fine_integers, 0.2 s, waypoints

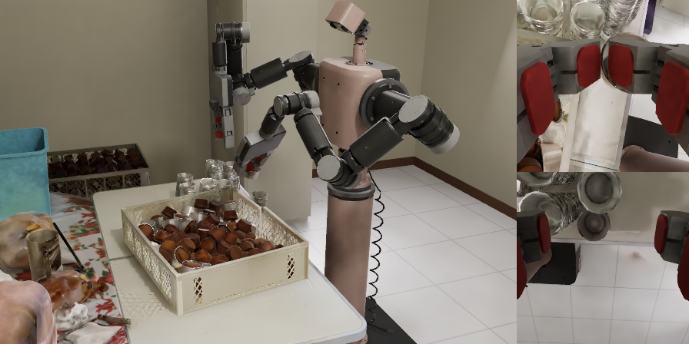R 332 -416 217, -2 1 -100, 1 -100 -1, 106. L 337 -146 186, 3 -70 -72, -96 -21 17, 10. Camera 955 1675 886, -32 -88 -34, -94 34 0
33211,-41603,21715,-31311,-187,347,10600,33733,-14555,18633,19786,-14810,6323,1008

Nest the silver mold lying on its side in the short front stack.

33217,-41594,21721,-31321,-190,353,10600,32702,-15643,18633,19604,-15011,6264,955
